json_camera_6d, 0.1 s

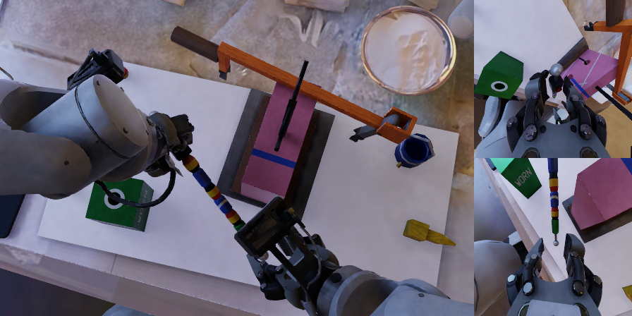R 37 123 748, -55 -23 81, 71 -63 30, 41. L -82 -20 724, 22 -1 97, 82 -53 -20, 27. Camera 864, 0 -20 -98
{"right": {"position": [0.037, 0.123, 0.748], "rotation": [-0.438, -0.741, -0.509, 0.714, -0.631, 0.304], "gripper": 0.041}, "left": {"position": [-0.082, -0.020, 0.724], "rotation": [-0.524, -0.845, 0.108, 0.822, -0.535, -0.195], "gripper": 0.027}}

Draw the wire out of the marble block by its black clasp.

{"right": {"position": [0.037, 0.122, 0.748], "rotation": [-0.438, -0.742, -0.509, 0.714, -0.630, 0.304], "gripper": 0.040}, "left": {"position": [-0.078, -0.018, 0.723], "rotation": [-0.516, -0.851, 0.098, 0.828, -0.525, -0.197], "gripper": 0.000}}
